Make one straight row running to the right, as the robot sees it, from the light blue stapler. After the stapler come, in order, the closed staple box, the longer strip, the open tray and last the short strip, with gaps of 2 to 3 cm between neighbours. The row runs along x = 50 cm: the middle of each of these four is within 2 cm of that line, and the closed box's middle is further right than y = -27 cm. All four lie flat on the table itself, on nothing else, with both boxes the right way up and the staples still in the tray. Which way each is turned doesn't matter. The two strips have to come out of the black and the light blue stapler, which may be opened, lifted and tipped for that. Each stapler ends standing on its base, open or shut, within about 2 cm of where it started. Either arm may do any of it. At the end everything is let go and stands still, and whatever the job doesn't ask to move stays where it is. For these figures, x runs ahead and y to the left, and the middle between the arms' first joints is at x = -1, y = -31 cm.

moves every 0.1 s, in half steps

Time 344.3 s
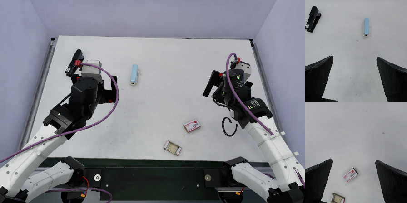C560 R569681371508558581595520477094 L457671372511538592599495490094

L481510521499502501460
L464522543499504504460
L449532562499508504470
L466522553502510504500
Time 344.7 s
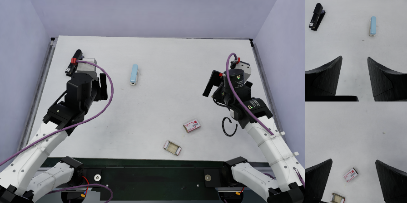C560 R569681371508558581595520477094 L450677377507542591600496494054

L477512552503516503500
L480504558507520501500
L468508571509520502500
L472506558509514502500
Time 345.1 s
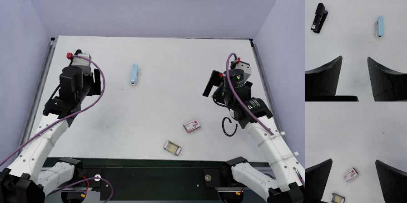C560 R569681371508558581595520477094 L443681384509544589600498491054

L477506558509518502500
L479504559510520504500
L461506573510518504500
L466500558510514504500
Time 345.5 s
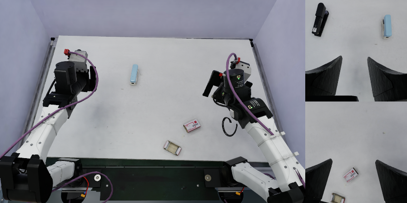C560 R569681371508558581595520477094 L437687392512547587599498487054

L472492561512516505500
L472482567516518503500
L458484583514518505500
L464474570516514503500
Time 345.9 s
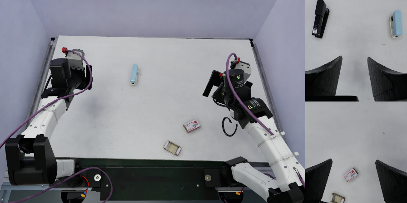C560 R569681371508558581595520477094 L431695398515551585599499483054

L466466574519516506500
L467462575522518506500
L454468590520516507500
L461472576519512506500
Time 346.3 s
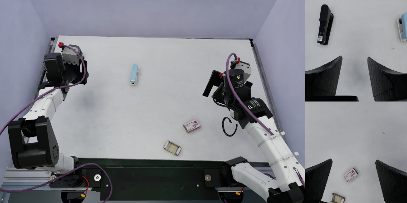C560 R569681371508558581595520477094 L424697407518551584598500479054

L463476571516514506500
L463474574517516508500
L449474589517516508500
L456474573517512508500
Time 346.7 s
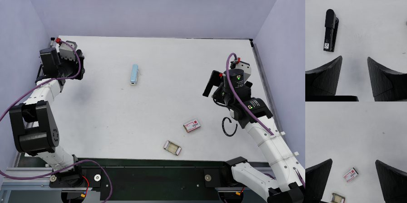C560 R569681371508558581595520477094 L418701415520551583597501475054

L457480569516514506500
L458480570516514506500
L446480586516516506500
L454480569515512508500
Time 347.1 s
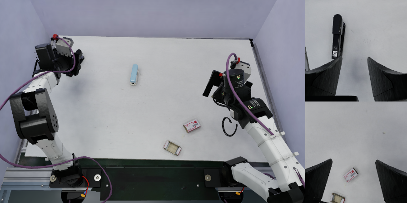C560 R569681371508558581595520477094 L413704422522551583596503472054

L454486566513512506500
L458488562510514507500
L454486572510514507500
L455492562509512505500
